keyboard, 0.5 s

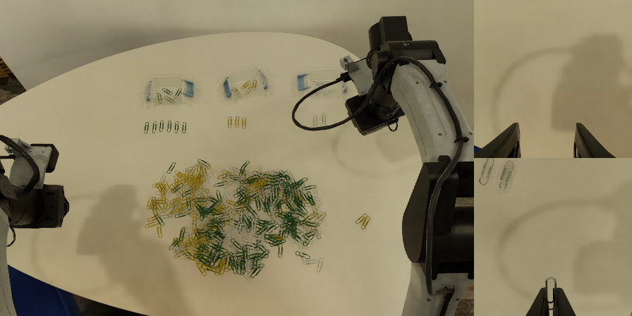R 220 760 442, 0 99 17, 92 -7 38, 7. L -349 723 268, 1 94 33, 100 0 -2, 40. Camera 853, -4 90 44, 100 4 0

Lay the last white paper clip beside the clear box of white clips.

R> a31 f11 w42 i1 e9 j2 x2
